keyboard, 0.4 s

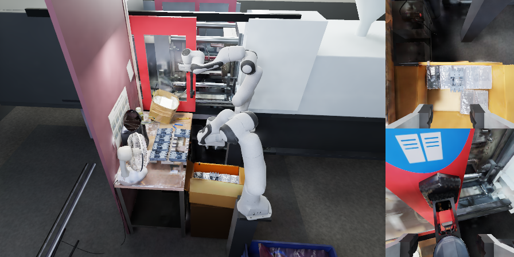R -9 995 1945, 14 86 50, 96 0 -28, 66. L 147 1314 1333, 2 100 1, 99 -2 -10, 41. Camera 1460, 0 64 77, 100 0 0

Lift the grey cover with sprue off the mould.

R> d8 r52 s31 i2 e1 j2 z5
